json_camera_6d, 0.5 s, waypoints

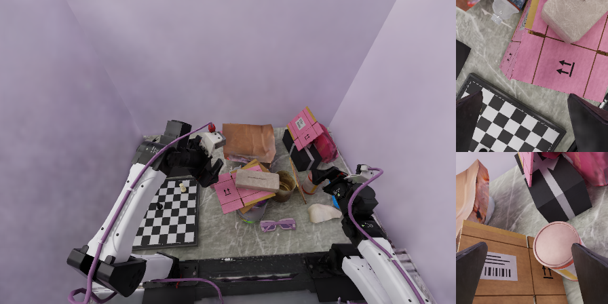R 382 90 736, 5 -67 74, 89 37 27, 88. L -65 63 644, 60 14 79, 57 62 -54, 88. Camera 826, -3 -63 -78
{"right": {"position": [0.382, 0.090, 0.736], "rotation": [0.457, -0.648, -0.610, 0.888, 0.371, 0.272], "gripper": 0.088}, "left": {"position": [-0.065, 0.063, 0.644], "rotation": [0.563, -0.775, -0.288, 0.573, 0.617, -0.540], "gripper": 0.088}}

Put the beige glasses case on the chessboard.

{"right": {"position": [0.382, 0.090, 0.735], "rotation": [0.457, -0.647, -0.610, 0.888, 0.371, 0.272], "gripper": 0.088}, "left": {"position": [0.016, 0.068, 0.662], "rotation": [0.650, -0.500, -0.572, 0.046, 0.778, -0.627], "gripper": 0.088}}
